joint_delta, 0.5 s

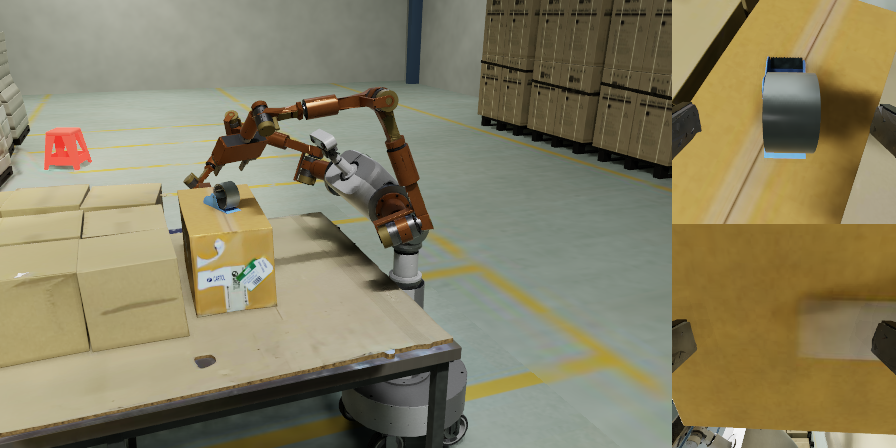R joints 71 34 -53 -89 42 -54 140, 743 -251 162, 7 100 0, 0 0 -100, 84. L joints 64 -90 -77 -76 -43 -69 -105, 733 111 419, 22 -61 -76, -94 -34 0, 84. Base. Camera 1113 1931 901, -36 -87 -34, -93 38 0

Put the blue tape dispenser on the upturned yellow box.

L495502503502503494499500 B500500501
